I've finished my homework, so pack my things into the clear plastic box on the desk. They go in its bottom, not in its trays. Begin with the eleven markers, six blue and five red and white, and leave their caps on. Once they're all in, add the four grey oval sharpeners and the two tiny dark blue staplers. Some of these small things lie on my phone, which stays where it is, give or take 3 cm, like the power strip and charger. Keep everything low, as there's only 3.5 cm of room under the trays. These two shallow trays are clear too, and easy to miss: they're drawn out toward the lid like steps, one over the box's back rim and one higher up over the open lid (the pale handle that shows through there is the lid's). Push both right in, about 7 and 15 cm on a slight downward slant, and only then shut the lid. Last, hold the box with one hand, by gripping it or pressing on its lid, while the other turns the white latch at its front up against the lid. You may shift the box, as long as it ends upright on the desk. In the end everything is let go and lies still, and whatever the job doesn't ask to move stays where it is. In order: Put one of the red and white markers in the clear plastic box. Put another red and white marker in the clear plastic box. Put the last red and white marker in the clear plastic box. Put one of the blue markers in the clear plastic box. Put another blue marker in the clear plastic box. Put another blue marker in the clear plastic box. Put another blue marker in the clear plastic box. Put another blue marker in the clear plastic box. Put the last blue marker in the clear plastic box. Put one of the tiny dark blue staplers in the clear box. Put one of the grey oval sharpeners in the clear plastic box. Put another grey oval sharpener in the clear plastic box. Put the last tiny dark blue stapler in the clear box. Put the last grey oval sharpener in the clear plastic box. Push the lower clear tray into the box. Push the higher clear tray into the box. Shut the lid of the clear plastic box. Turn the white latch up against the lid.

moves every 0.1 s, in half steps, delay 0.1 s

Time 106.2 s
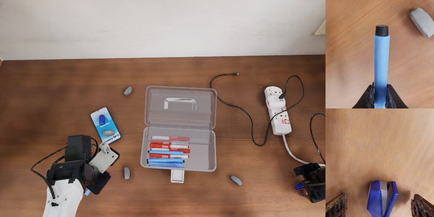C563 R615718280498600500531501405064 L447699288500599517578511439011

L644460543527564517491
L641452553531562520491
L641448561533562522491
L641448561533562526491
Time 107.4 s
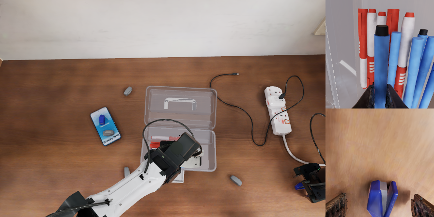C563 R615718280498600500531501405064 L503704308502587548498548413011

L487550527498506506491
L491530516498506504491
L496516506498506502491
L502504500
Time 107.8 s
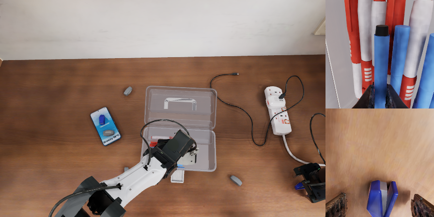C563 R615718280498600500531501405064 L501711312499588548496548412011

L504502500
L504502498
L504500500
L504500500
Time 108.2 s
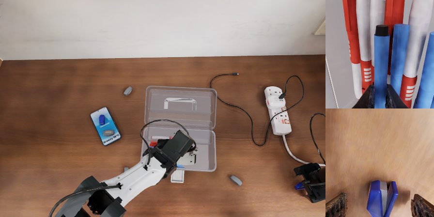C563 R615718280498600500531501405064 L500712312500587548495548413011

L504500500
hold
hold
hold
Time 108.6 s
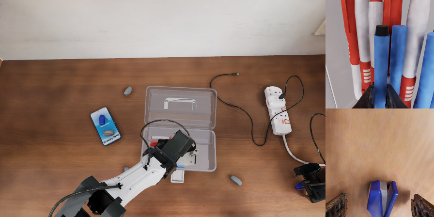C563 R615718280498600500531501405064 L501712312500588548494548412011

hold
R500500500500500500460 L500500500500500500514
R500500500500500500460 L500500500500500500509
R496468500500500500460 L503476488500498500506
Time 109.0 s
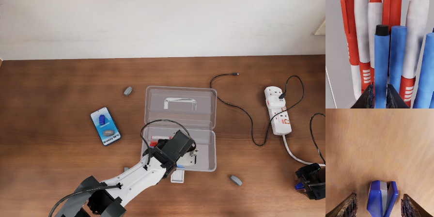C563 R615718280498600500531501405034 L501712312501588548494548412016

R492436500500500500475 L507454474
R461418514508466498481 L514414463
R433420527518432493481 L531372470510500493500
R392442534520396493481 L520344507513488481504
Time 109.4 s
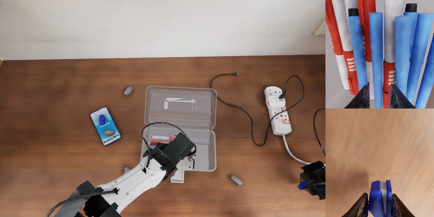C563 R612709280499600501537502407021 L499708305496591542491541409019

R365464531518376493490 L496340538513478475500
R347486518512366491490 L460370580506464468508
R346492512507364488490 L436402609502458464506
R350492510507366482490 L426426620496456462509
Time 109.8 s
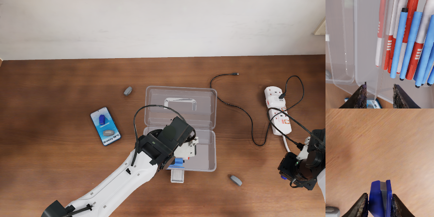C563 R592699288502599515586506449021 L496687314500589545507545411027

R354492510507368476490 L430442618490458462506
R362494509508372468490 L434454616488462463507
R370494513510376461490 L434454618488464463505
R377492516512378455490 L434468620488460461509
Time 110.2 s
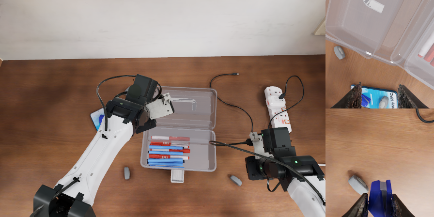C563 R566695292498597525598497521021 L480679336503591541537537415036

R379484524515378449490 L434480624488456459507
R378478536519378445490 L442528611486452459509
R378476540521380441490 L449566601486450459507
R396496541519390441490 L456596586484452461508
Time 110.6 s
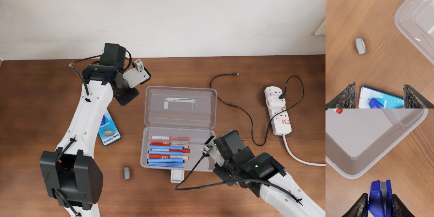C563 R543692296498595532560475576021 L465680357510593537563523426048

R412516545519398441490 L459604588486454463506
R458558542512432455490 L468600582488458469506
R490590541506460468490 L480596577491462472500
R520602529501480478490 L505586562495476480500
